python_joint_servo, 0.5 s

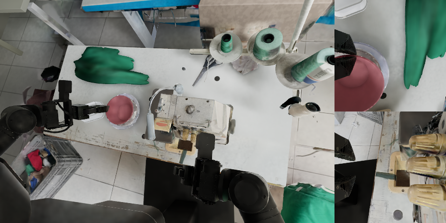R joints 38 -26 8 -129 -94 61 -52, 82 -79 126, 0 43 -90, -12 -90 -42, 29. L joints 5 61 -22 -102 77 44 8, 337 296 89, 32 -33 -89, -17 -94 29, 2. Camera 154 -211 858, 20 26 -94, 5 -96 -26
right.servo_j([0.659, -0.454, 0.143, -2.248, -1.644, 1.069, -0.909])
right.gripper.move(0.029)
left.servo_j([0.091, 1.057, -0.378, -1.785, 1.350, 0.762, 0.136])
left.gripper.move(0.002)

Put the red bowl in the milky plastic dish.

right.gripper.move(0.030)
left.servo_j([0.077, 1.037, -0.395, -1.758, 1.320, 0.755, 0.119])
left.gripper.move(0.000)
